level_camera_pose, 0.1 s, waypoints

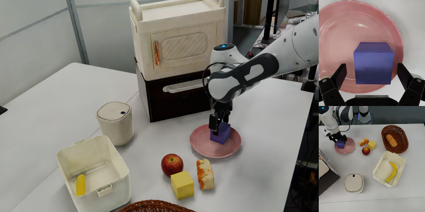R 178 773 947, 0 100 0, 58 0 81, 89. Camera 832, -5 56 83, 100 8 0
R544693487500600500558500581089

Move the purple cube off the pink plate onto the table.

R544697488500600500558500582089
